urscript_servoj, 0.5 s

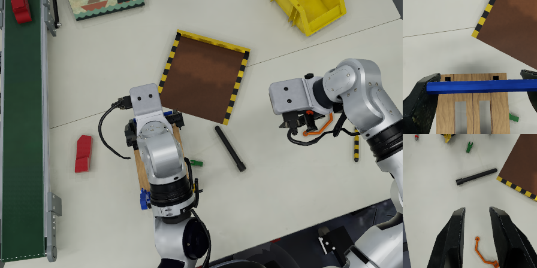R joints -103 -83 84 16 45 19 82, 306 -195 213, 13 48 -87, 99 -13 7, 23. L joints -89 -20 33 31 44 88 -10, 413 18 126, 59 -9 -81, -11 -99 3, 76. Camera 78 37 947, 32 -11 -94, -33 -94 0
servoj([-1.7947, -1.4486, 1.4632, 0.2768, 0.7881, 0.3337, 1.4303]) # right
rq_move(184) # right
servoj([-1.5479, -0.3547, 0.5773, 0.5436, 0.7598, 1.5312, -0.1832]) # left
rq_move(19) # left

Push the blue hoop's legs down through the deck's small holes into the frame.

servoj([-1.7969, -1.4547, 1.4916, 0.2662, 0.8030, 0.3310, 1.4169]) # right
rq_move(181) # right
servoj([-1.5030, -0.3649, 0.5562, 0.5368, 0.7720, 1.4799, -0.1932]) # left
rq_move(147) # left
